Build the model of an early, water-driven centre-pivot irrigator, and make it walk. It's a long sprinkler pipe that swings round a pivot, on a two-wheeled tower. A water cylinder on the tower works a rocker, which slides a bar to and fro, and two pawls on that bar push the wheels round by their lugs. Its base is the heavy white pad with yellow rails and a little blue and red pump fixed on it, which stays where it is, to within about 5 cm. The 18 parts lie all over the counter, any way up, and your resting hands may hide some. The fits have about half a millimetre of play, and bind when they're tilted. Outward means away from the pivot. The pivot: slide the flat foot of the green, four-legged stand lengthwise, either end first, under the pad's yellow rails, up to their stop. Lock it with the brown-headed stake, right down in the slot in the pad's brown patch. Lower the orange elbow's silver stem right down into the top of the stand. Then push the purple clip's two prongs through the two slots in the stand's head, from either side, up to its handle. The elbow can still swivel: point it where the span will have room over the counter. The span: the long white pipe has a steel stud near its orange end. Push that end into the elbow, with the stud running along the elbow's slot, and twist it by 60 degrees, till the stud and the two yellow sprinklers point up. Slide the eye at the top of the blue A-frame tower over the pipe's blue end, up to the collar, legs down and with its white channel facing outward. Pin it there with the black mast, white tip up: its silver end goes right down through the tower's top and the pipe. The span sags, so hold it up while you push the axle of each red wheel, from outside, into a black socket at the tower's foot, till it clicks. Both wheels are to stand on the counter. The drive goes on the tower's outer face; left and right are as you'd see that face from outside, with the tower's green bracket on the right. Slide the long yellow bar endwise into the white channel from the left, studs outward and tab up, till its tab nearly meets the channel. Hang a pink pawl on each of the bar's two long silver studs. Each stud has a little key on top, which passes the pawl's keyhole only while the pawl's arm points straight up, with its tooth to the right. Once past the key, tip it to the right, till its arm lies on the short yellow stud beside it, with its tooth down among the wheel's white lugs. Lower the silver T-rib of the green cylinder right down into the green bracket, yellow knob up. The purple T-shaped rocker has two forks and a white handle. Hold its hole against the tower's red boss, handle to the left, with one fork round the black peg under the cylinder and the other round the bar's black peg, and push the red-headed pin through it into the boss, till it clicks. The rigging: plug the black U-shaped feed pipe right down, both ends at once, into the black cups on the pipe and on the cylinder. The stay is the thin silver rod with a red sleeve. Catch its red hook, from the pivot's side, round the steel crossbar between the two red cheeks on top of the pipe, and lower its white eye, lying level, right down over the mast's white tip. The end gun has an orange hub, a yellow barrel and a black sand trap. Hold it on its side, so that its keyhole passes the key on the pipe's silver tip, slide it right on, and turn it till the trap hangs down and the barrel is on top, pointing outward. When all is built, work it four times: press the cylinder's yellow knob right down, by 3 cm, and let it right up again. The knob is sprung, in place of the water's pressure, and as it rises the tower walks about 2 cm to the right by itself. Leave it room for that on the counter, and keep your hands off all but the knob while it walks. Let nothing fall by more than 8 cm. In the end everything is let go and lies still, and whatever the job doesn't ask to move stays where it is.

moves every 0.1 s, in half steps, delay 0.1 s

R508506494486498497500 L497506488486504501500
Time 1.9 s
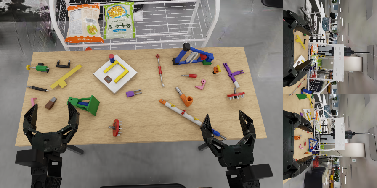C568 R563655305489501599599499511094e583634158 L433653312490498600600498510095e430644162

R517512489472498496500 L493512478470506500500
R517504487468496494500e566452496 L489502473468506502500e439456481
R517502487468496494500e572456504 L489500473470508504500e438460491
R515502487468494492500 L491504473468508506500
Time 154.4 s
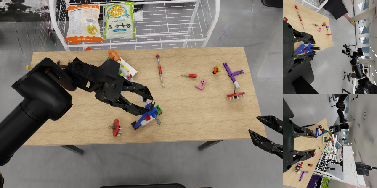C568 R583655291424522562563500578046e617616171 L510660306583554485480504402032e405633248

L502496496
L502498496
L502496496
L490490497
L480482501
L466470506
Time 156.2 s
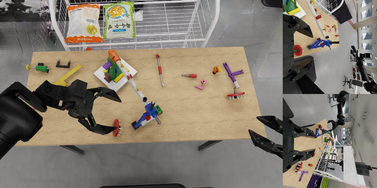C568 R583655291424522562563500578046e617616171 L486674301582557494491502400086e391629230

L444544491498494502500
L466526494
L464524494500494500500
L450528493500494500500
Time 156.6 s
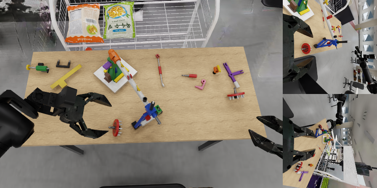C568 R583655291424522562563500578046e617616171 L477681300582557496495501400086e388627226

L438540491498494502500
L464522494
L482530495498494500500
L492540498
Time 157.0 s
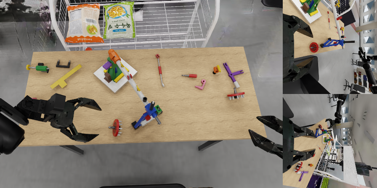C568 R583655291424522562563500578046e617616171 L468688298581558500499501400086e386626222

L492544496498496500500e513524489
L496532496498496500500
L508518498
L516512501
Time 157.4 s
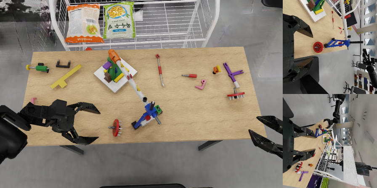C568 R583655291424522562563500578046e617616171 L467696298581559502502500400086e388629220

L520508499
L516506501500498500500
L514506501
L516504497
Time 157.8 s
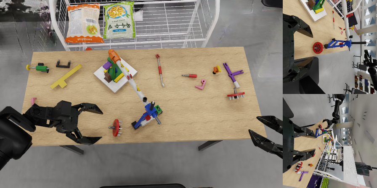C568 R583655291424522562563500578046e617616171 L469699298580559503503500400086e390631220

L516506497
L514506499
L510502501
L506498500
